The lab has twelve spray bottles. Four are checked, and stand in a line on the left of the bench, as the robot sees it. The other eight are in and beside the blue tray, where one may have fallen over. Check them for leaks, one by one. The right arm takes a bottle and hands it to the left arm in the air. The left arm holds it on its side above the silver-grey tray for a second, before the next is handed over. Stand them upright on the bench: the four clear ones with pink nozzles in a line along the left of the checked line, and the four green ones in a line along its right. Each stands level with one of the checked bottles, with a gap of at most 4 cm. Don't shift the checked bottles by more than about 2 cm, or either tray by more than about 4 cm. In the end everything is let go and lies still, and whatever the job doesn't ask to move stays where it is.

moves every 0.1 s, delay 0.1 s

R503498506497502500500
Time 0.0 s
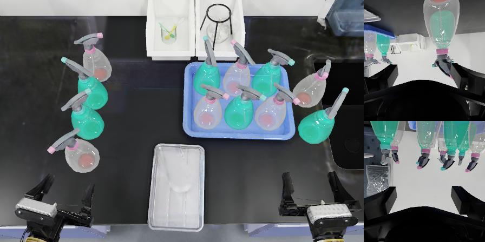C564 R573661293495510599400508495087 L437670293519526595402495521086

R506497511495504500500
R512497521492506500500
R516493529493508500500
R520493537495510500500
R523496541497510500500
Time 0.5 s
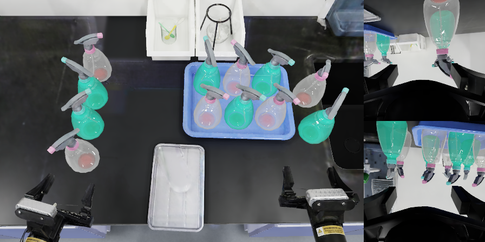C564 R577667300503527596400507501087 L437670293519526595402495521086

R527502543498509501500
R530506544500508502500
R530509543501504502500
R529511542502501502500
R530509538504500502500
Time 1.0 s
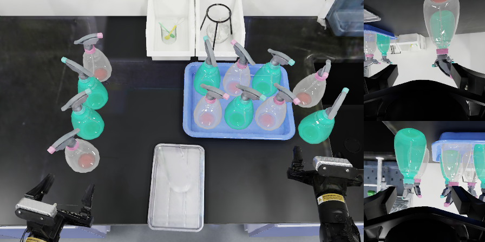C564 R589678314514539591401504514087 L437670293519526595402495521086

R530508534505499502500
R527503529506498501500
R524501525506498500500
R516494518506499499500
R510488512506499498500
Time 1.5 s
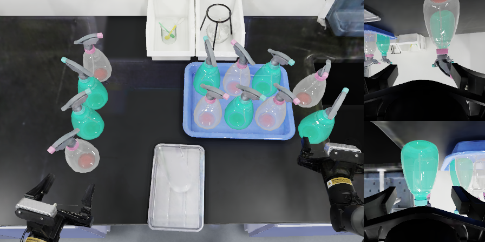C564 R598686322512540591401497514087 L437670293519526595402495521086

R506485508506499496500
R505484508505499496500
R504484508505499496500
R504484507505499496500
R504486505504500497500
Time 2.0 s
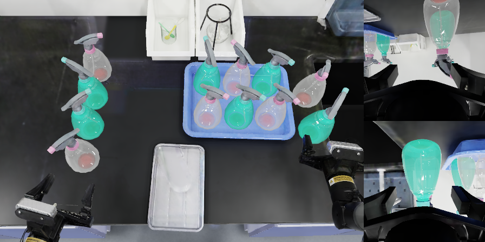C564 R599686324511539591401497513087 L437670293519526595402495521086

R502490503503500497500
R502493502
R501497501
hold
hold
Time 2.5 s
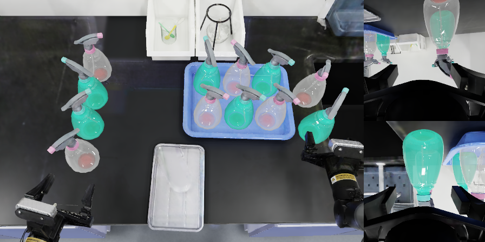C564 R600683325512536593401499513087 L437670293519526595402495521086

hold
hold
R501504511 L505490501503504504478
R502507521 L510480502505508508478
R504511530 L518470503510513513488
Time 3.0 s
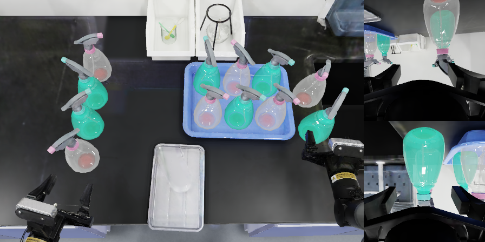C564 R600683327512535593401500512087 L437671292520526594403493523071

R505513533501501501500 L524458505516516515500
R505512531 L529448505523519516500
R504509528 L533444504526520516500
R503505522 L535446502528520516500
R503503517 L537448499529520516500
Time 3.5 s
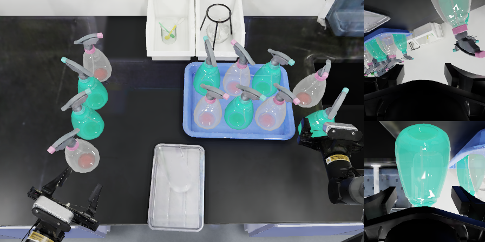C564 R601688340511536593401500512087 L448663293539517590418462543065

R502502512 L539450496530520515500
R501501508 L540453494530520515500
R500500504 L540456491530520514500
R500499502 L540460489529519514500
R500499501501500500460 L540463486529520513500
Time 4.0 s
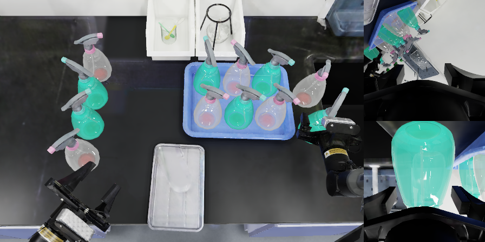C564 R602689343512536593401500513087 L462654291559502581442431544065

R500498501501500500460 L539465485529520513500
R500488501501500500460 L538465484529521512500
R500477502501500500460 L537466484528521511500
R493465494502497497460 L536466484527521510500
R485458486504494494460 L533467486527520509500
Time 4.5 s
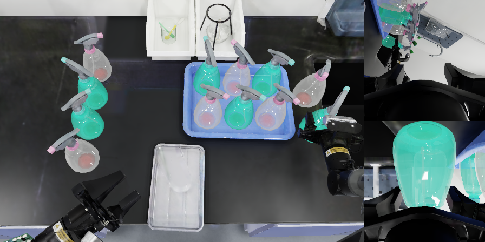C564 R602684343513535593401501513067 L479649283583495555478406525065

R469459472506487488490 L525469492525517506500
R457466461507483484490 L520471496522514505500
R444477456507479481490 L515473499518511502500
R436484457509476480490 L511475502514508501500
R430487465510473480490 L506477507509503498500
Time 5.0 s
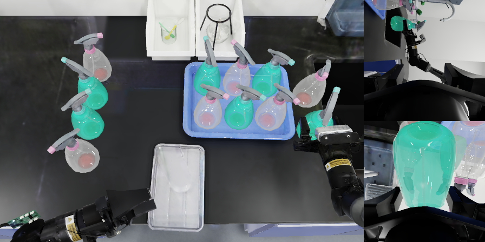C564 R586670330496524597403522491067 L488646276595496530495400502065

R428487472511472481490 L502478510505499496500
R430486479512472482490 L499479513503496494500
R433487481512472483490 L498478514502495494500
R437486481513473483490 L498478514501495493500
R439486481514474483490 L498478514500495493500
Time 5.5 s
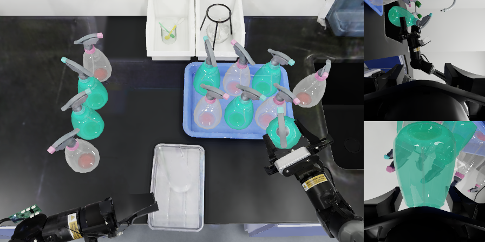C564 R560664322465514593421549463067 L489646275596497527497400498065

R443486480515475484490 L498482513500496494500
R445484480517475484490 L498488509499497496500
R448481479518475485490 L499494505499498498500
R450480478519476485490 L499497502
R452480477520477485490 L499499502
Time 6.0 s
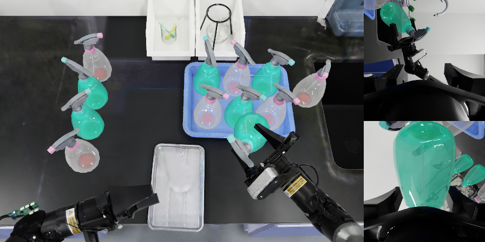C564 R537657314435506576453575453067 L489641278595491530492400498065

R453481476521477485490
R455481476521478486490
R455482476521479486490
R456482476521480486490
R456483478521481486490
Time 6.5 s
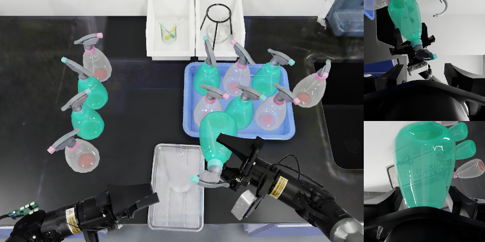C564 R516647302413502549486595471067 L489641278595491530491400498065

R459485483518484487490
R462487487516487489490
R469492494512491491490
R473496499509494492490
R484502505503499495490
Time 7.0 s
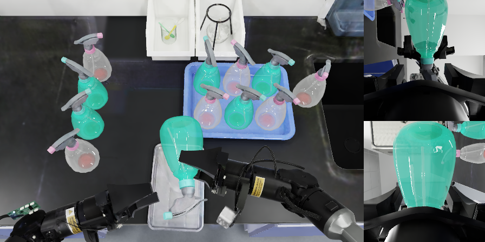C564 R500638292403505524505600500067 L489641279595491531491400498065

R493505509499503497490
R498508512496505498490
R500507513495505499490
R500507513495505499490
R500506512495505499490
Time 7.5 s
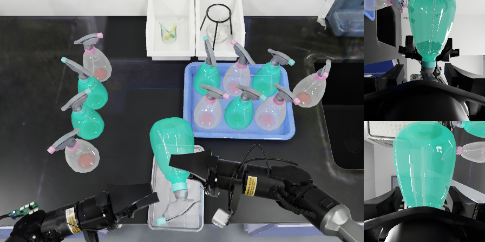C564 R496638291402507521508600505067 L489641279595491530492400498065

R500505510496504500490
R501502508497503501490
R500500504
hold
hold
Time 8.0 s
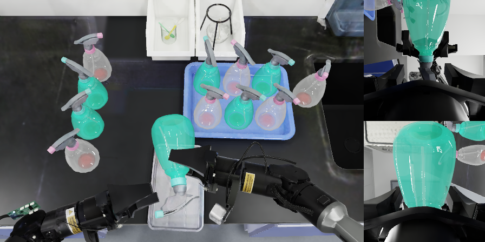C564 R497639294403508524509600501067 L489641279595492530492400498065

hold
hold
L509499503500500499500
L517498505500499498500
L524497509
L526497512500498497500
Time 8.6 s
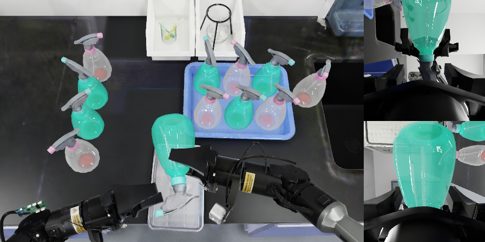C564 R497639294403508524508600501067 L492641279595491530491400498065

L524497511500498497500
L522496508501499497500
L517495504
L514492500502501498500
L510492498503501498500
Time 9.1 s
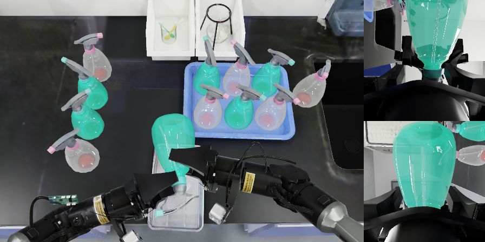C564 R497639294403508524508600501067 L501642285594491534490400502065

L508493496503502498500
L505493495503502498460
L503492493503503498460
R500498499 L502495493503503498460
R500495498 L501499492502503500469
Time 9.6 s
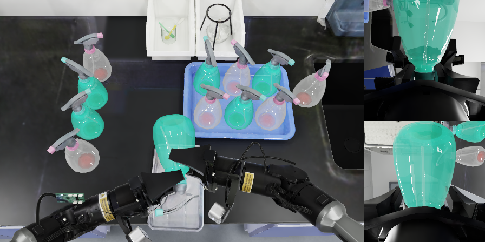C564 R497641295404510525510599501067 L502640286593489535488401501032

R500494498 L501499492502503500470
R500495497 L501500493502503500470
R500495498 L501500493502502500470
R500495498 L501500494
R500496499 L501500495
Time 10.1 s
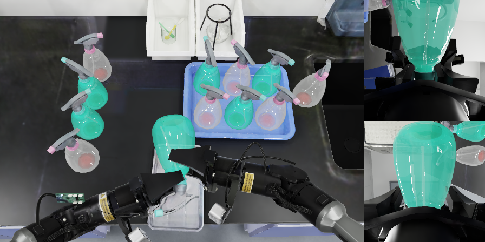C564 R497641294403509524510600501067 L502640285593489534488401500031

R500496500 L501500496
R500497500 L501500496
R500497500 L501501497
R500498501 L501501497
R500498501 L501501498
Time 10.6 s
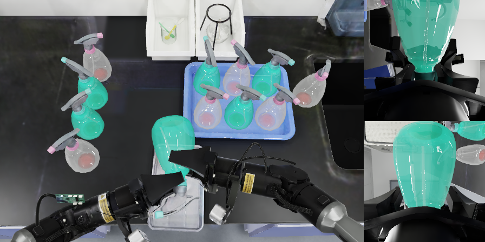C564 R497640294403509524510600502067 L503640285593488534488401499031

R500498502
R500499502
hold
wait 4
R500499501500501500521
R500499501500501500521
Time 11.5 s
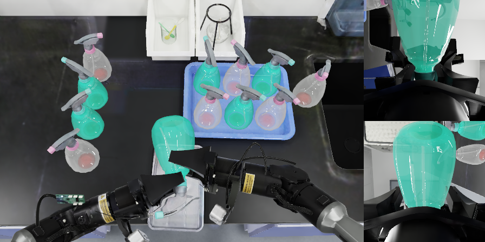C564 R497640294403509523510600502067 L503639284593488534488401499031

R500499501500501500518
R501503500 L498500504
R501504500502500498500 L498499505
R501504500502500498500 L498499505
R501504500502500498500 L498499505
R514503497502500498500 L498499504
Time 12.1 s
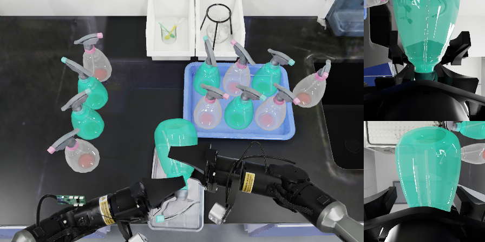C564 R496639294403507524507600499086 L503640283594489531489401498031

R527502494 L499499503
R544502493499503499500 L499500503
R554502491495504500500 L499501503
R553510501487511503500 L499500503
R547522513479517505500 L500496501
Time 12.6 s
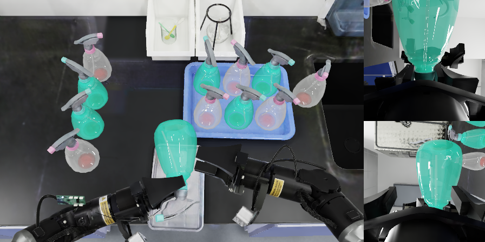C564 R513634293405504530505600504086 L503641283594490532490401501031

R543529526474522508500 L500494500
R542530534473525511500 L500495500
R543531537472525513500 L500495500
R544530539472526516500 L500495500
R547532539472525517500 L500495500
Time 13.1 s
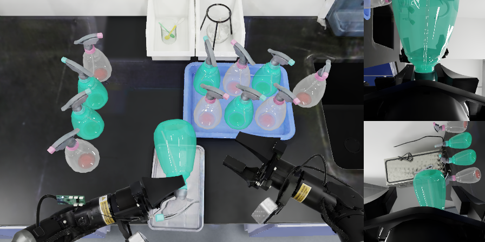C564 R528640302416503555491598482086 L503641283594490532490401500031

R549535539472525518500 L500496500
R552538539472525520500 L497496513497496496490
R553539536473524521500 L494497525493492493490
R555541534473524522500 L488498543487485489490
R555541532474523523500 L484499555483480486490
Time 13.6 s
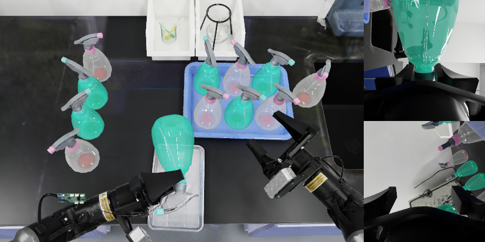C564 R550648318441504581457583464086 L502641289591488540485401504031

R556542530475523524500 L480500565480477483490
R557543529476522524500 L478500569480476481490
R557544529478522525500 L477501571480475480490
R557542529480521525500 L476502569482475479490
R555542531482521526500 L475503568483475478490
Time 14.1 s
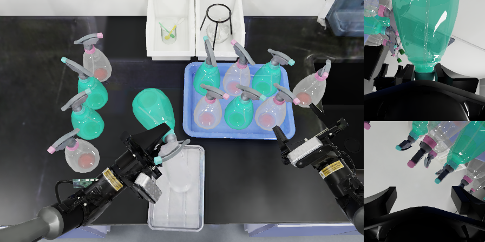C564 R572660330466513593426558465086 L495643315570487570462410521031

R554541533483520527500 L475504566485475478490
R549540537486519527500 L475505564487476477490
R545537540488519528500 L475506563488476477490
R535532539491517525500 L475507561490476476490
R526528538492514523500 L475507560491476476490
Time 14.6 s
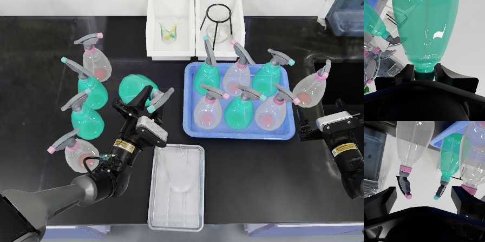C564 R598676347494525597402519489086 L483651347530493595428433518031

R515522531495510518500 L475509558492476476490
R509518526496507515500 L475509557493477476490
R500510514498502509500 L476510556494478475490
R494504506499499505500 L476510556495479475490
R490500500500496502500 L476509555496480475490
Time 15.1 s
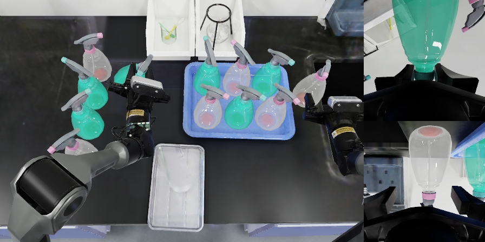C564 R605683357503530595400501503086 L472662370492503600409460494031

R489499499501496500500 L476508555496480475490
R488499499501495500500 L479504550497483478490
R488498499501495500500 L481500546498487481490
R489498499501495500500 L487492537500492485490
R491498499501496500500 L492485532502496488490
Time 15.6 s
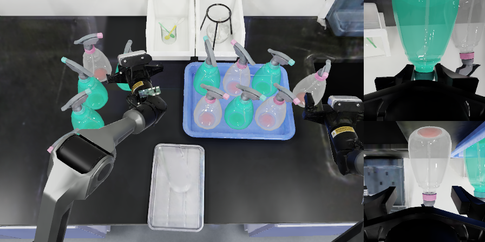C564 R604683357503530595400499503086 L459677391460521589408490461031

R494499499 L501476521504501494490
R497500499 L508475513504506499490
R499500498 L513474508504509502490
L514474506504510503490
L513474506504510503490
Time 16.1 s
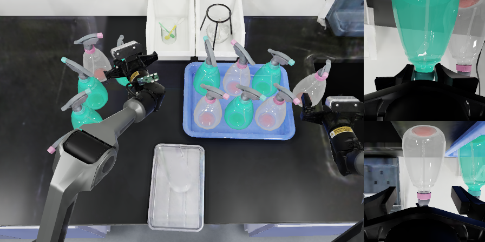C564 R602683357499530596400499500086 L455678396454525585412499452031

L513474506504509503490
L513475506503509503490
L511477505503507503490
L507479503504505503490
L502483502504502503490
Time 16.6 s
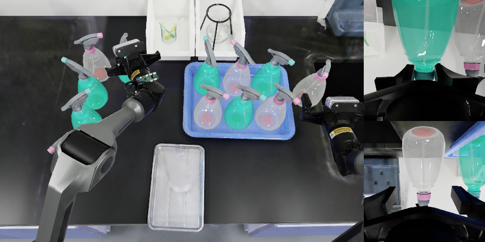C564 R602683357499530595400499500086 L458675397460524588409499459031

L500490501
L499496500
L499498499
hold
L499499499
L498499500
L498499500
hold
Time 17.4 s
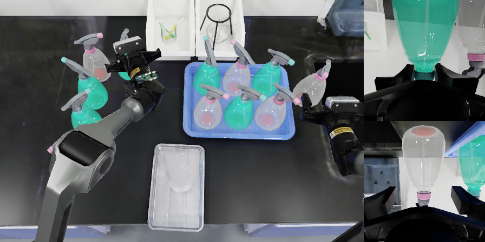C564 R602683357499530596400499500086 L458673398461522589408498460031

hold
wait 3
R500503511 L500503501
R500506522 L499507502
R500509533 L499510502
R500512537 L499513503
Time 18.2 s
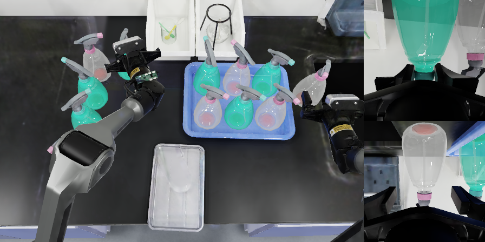C564 R603683360499529596400500499086 L458673398460522589408498460031

R500513535 L499515503501500500490
R501511531 L498514503
R502508525 L497512503
R501505520 L497510503
R500503514 L497508502
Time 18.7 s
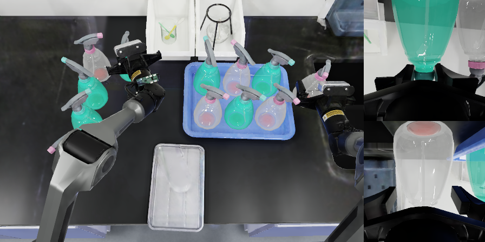C564 R602688372499530595400500498086 L458677398461521590408499460031

R500502510 L497506501
R500500507 L497504501
R501499506 L497504501
R500498505500501500460 L497504501500499500534
R500498504500501500460 L498504501500499500534
